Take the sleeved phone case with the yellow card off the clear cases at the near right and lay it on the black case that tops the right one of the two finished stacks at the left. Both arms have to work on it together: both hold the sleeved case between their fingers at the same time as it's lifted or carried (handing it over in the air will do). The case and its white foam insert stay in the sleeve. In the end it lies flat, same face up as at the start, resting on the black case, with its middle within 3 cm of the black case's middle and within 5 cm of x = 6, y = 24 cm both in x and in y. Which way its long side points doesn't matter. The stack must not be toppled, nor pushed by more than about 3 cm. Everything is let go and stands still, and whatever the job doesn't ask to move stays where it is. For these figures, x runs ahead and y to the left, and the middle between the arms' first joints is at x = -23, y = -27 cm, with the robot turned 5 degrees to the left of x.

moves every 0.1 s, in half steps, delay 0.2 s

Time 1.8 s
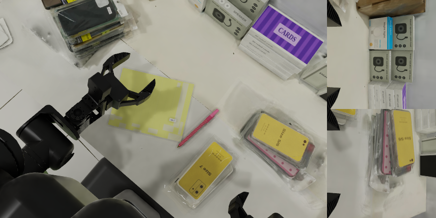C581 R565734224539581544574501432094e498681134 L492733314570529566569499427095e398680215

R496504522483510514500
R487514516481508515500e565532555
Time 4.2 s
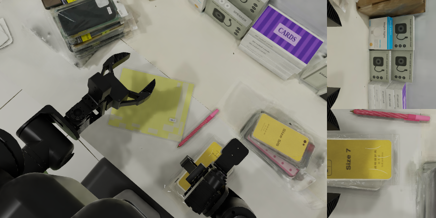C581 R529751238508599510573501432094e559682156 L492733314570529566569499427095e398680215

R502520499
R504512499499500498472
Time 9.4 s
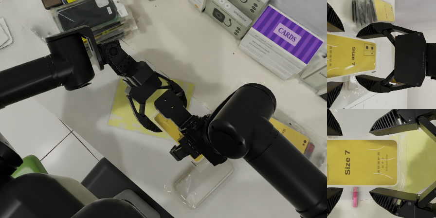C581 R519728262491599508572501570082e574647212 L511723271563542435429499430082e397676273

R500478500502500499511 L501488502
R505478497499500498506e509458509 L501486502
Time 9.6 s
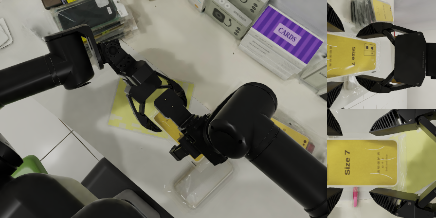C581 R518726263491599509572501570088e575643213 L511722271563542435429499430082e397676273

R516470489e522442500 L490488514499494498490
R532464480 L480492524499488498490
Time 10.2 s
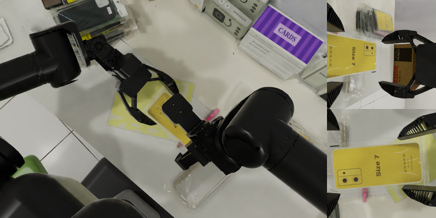C581 R525718256491599508572501569094e583632208 L503720281573541446441499419082e387670270

R536500465 L404502596501454502490
R523502477 L403504599500454500490
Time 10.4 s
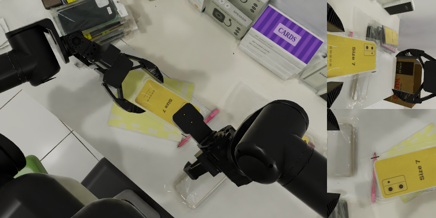C581 R530717251491599509572501569094e587629203 L494719290581541458454500411082e381665267

R509502489 L403504599500454500490
R504502495e503472500 L402504600498452501490
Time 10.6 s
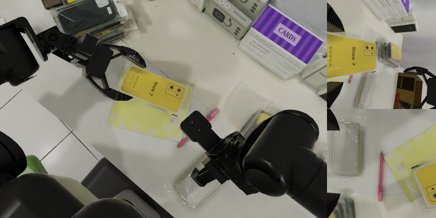C581 R532717249491599508572501570094e588628200 L485720300587541472469500405082e376661262

Re502466506 L403500599500452500490
R506500498 L403500602500452500490
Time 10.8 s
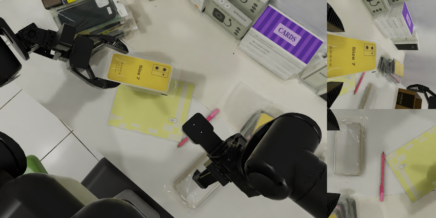C581 R532718249490599509572501569094e589626200 L476720310590541487486499401082e373660257

R503502498 L405500601500452500490
L403500602501452502490
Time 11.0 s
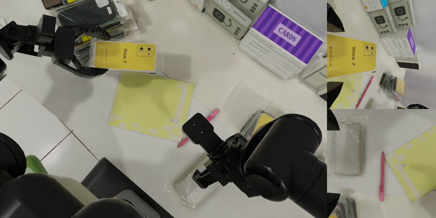C581 R533717249491599509572501569094e589624200 L466720320591541502502499400082e371659253

L410500595500456500490
Re500478503 L417498587500460500490
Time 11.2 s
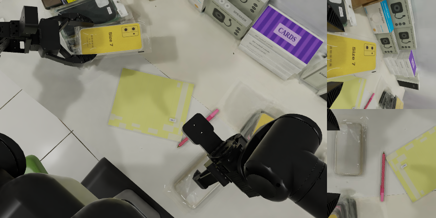C581 R532717248491599508572501569094e589624200 L457721330589541518519500402082e371659249

Re501476504 L443498562500472500490
L464496540502482499490
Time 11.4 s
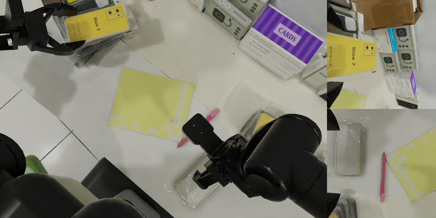C581 R532718248491599508572501569094e589623200 L448721339586542530533499406082e370659247

L485496520502492499490
L494496509
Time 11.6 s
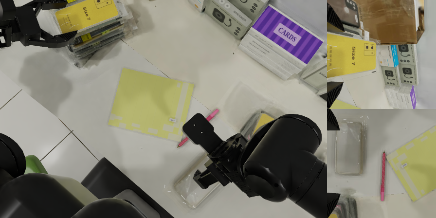C581 R533718249492599508572500569094e589621201 L445721343584541535539500408082e371660246

L501494504
L500496503
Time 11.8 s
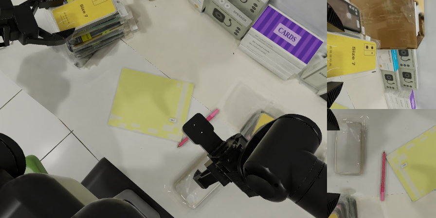C581 R533718248491599508572500570094e589621201 L444721343583541536540500408082e371660246

L500496503
L500496503
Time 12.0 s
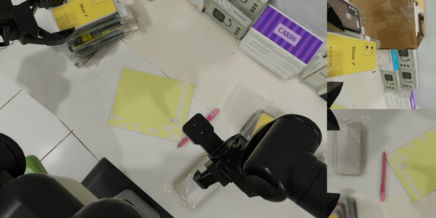C581 R533718248491599508572500569094e589621201 L444721344583541536540500408082e371660246

hold
hold
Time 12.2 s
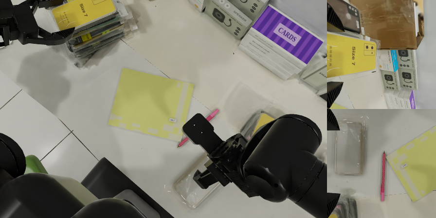C581 R533718248491599508572500570094e589621201 L444721344583541537540500408082e371660246

hold
L500514503
L495528503
L496538501
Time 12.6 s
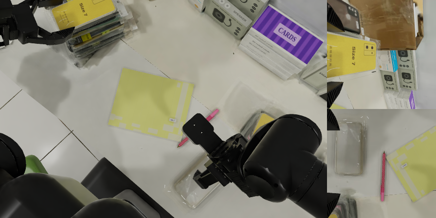C581 R533718248491599508572500570094e589621201 L444721344583541537541500409082e371661247

L498538501
L500530500
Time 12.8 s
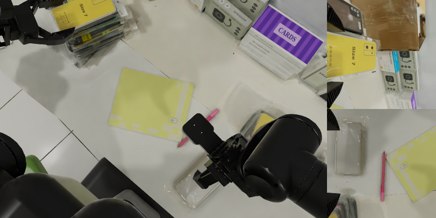C581 R533718248491599508572500569094e589621201 L443725345583541537540500409082e372662247

L502520499
L500510497
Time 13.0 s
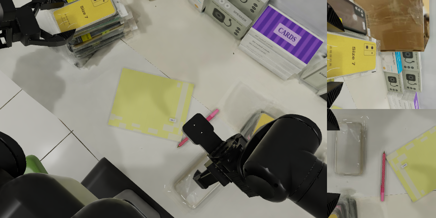C581 R533718248491599508572500570094e589621201 L443728345583541537541500409082e374664248

L500504497
L500502497
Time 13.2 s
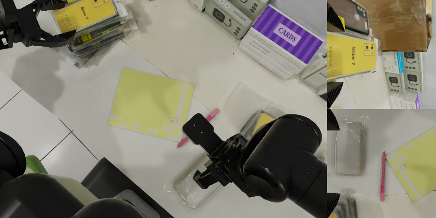C581 R533718248491599508572500570094e589621201 L443729345583541537541500409082e374664248

L500502497
L500502497
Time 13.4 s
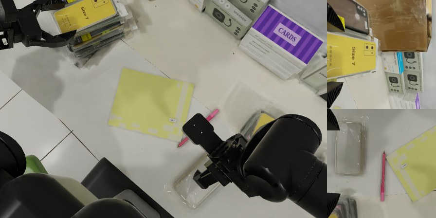C581 R533718248491599508572500570094e589621201 L443729345583541537540500409082e374664248

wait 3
L502500499498500501514
L500498500498500501513
L500490500500500500511
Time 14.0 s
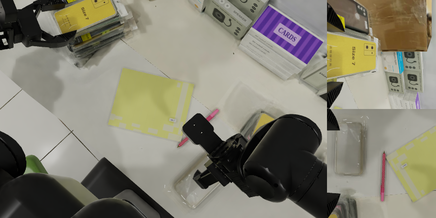C581 R533718248491599508572500570094e589621201 L443729345584541537540500408083e374664248

L500484503500500500506
L500470503
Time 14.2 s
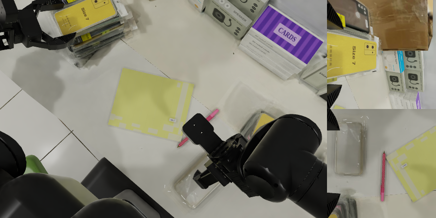C581 R533718248491599508572500570094e589621201 L443728344584541536540499408093e374664248

L497458502
L480446489
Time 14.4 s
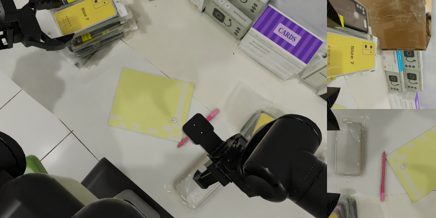C581 R533718248491599508572500570094e589621201 L443726344584541536540499408095e373663248

L467440477
L462452473
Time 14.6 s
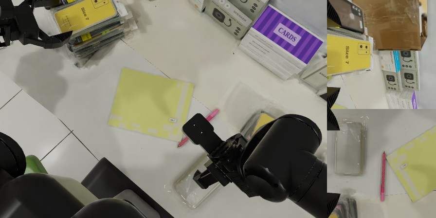C581 R533718248491599508572500570094e589621201 L442721344584541536540499408095e371660246

L467466477
L481484487
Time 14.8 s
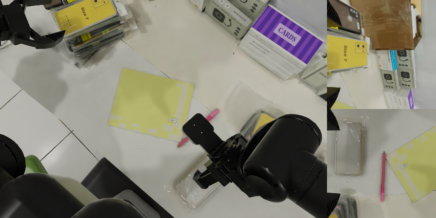C581 R533718248491599508572500570094e589621201 L438716341584541536540499408095e368656242

L493494497
hold
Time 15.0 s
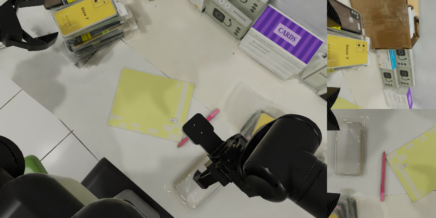C581 R533718248491599508572500570094e589621201 L436714339583542536540499408095e367655241

hold
hold
